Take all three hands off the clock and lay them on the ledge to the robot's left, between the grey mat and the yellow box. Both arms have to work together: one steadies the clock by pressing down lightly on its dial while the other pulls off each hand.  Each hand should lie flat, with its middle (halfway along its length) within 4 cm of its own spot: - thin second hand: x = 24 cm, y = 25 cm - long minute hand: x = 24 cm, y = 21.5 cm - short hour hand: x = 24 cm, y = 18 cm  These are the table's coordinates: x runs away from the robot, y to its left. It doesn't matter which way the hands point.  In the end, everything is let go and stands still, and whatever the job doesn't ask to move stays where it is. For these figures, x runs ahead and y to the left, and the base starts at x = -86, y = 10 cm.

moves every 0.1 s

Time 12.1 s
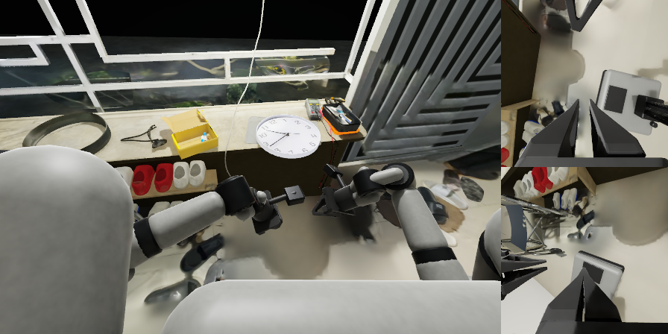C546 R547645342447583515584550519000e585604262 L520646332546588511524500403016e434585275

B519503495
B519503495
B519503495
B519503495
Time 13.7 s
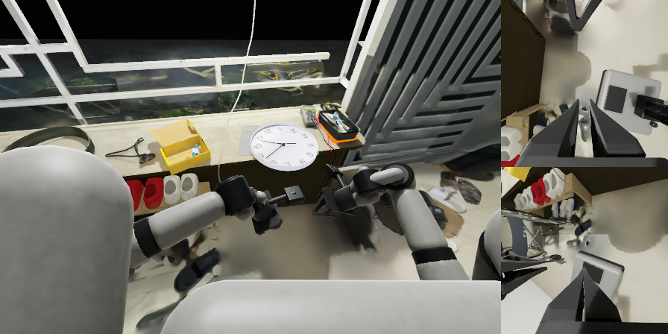C547 R548643340447583516584550518000e586602260 L521644330546588511523500403016e434584274

B519503495
B518503496
B518503496
B518503496
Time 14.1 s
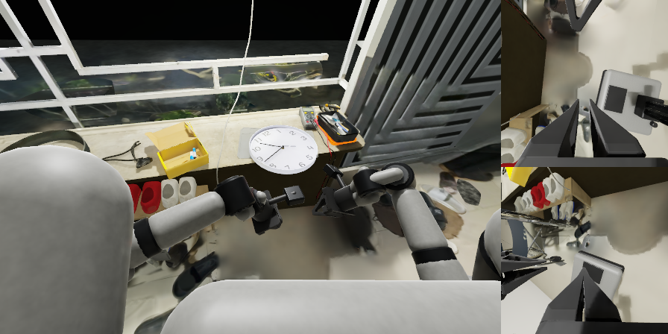C546 R551641342447583515584550520000e590600263 L524642332546588512525500403016e438581275

B519502495
B519502495
B519502495
B519503495
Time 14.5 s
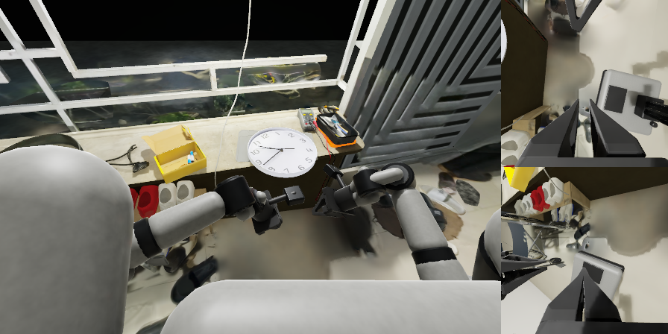C546 R549641339447583515584550519000e587600259 L522642329546588511524500403016e435581273

B519503496
B519503496
B519503496
B519503495
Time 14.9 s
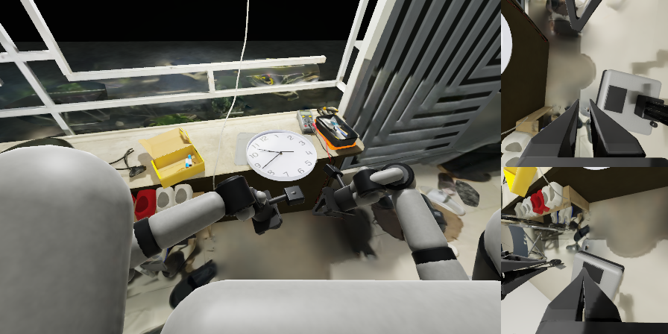C547 R552642339447583515584550520000e591601260 L525643329546588512525500403016e439583272

B519503495
B519503496
B519503495
B519502496
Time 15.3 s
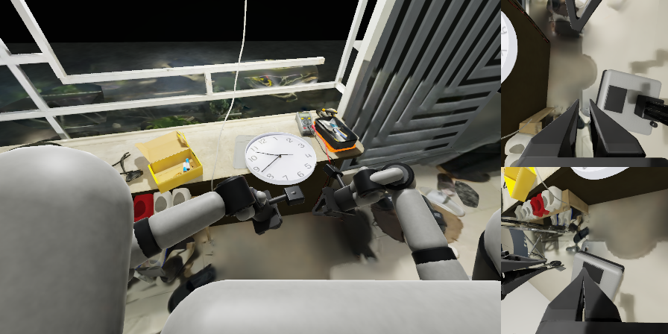C546 R550643340447583516584550518000e587602260 L522644330546588511523500403016e436584274

B519502496
B519502495
B519503495
B519503495
